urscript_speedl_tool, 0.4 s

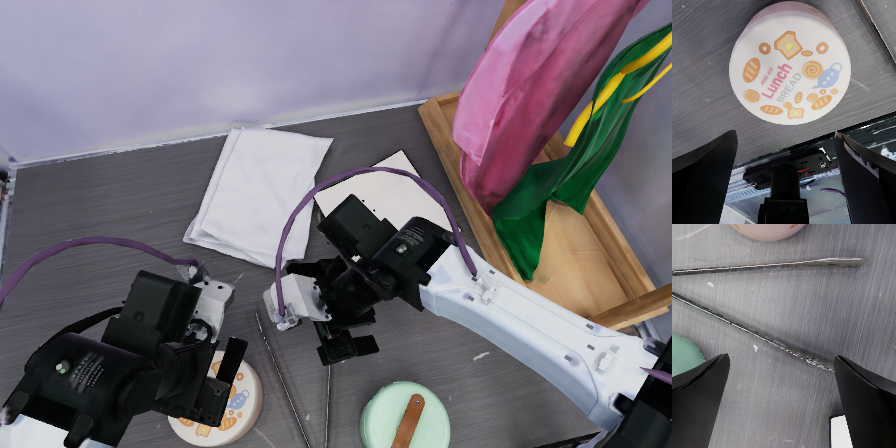R -12 644 142, -59 76 -27, -39 2 92, 87. L -190 609 47, 5 98 19, 96 1 -29, 77. Camera 769, 0 90 43, 100 0 0

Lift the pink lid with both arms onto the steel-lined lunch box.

speedl(in_tool([0.000, 0.000, 0.000, 0.00, 0.00, 0.00]), a=5) # right
rq_move(0) # right
speedl(in_tool([0.002, 0.000, 0.003, 0.00, -0.01, 0.00]), a=5) # left
rq_move(0) # left
